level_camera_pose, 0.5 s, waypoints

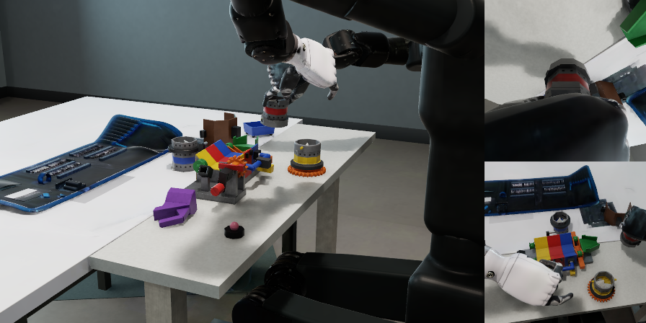R 88 340 1549, -20 90 39, -91 -3 -41, 55, tips -34 78 169, -36 151 179, -33 94 115, -52 95 113, -70 99 108. L 126 257 1235, -14 74 66, 99 3 17, 78, tips 2 76 166, 4 168 178, 14 99 111, 32 102 111, 50 107 111. Camera 466, 0 30 95, 100 0 0
R522585637480590539409497459055t500500500i500500500m500500500r500500500l500500500 L532564559486574566599503517078t500500500i500500500m500500500r500500500l500500500

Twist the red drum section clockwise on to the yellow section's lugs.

R531575618453584526460505409011 L532564559486574566599504517083
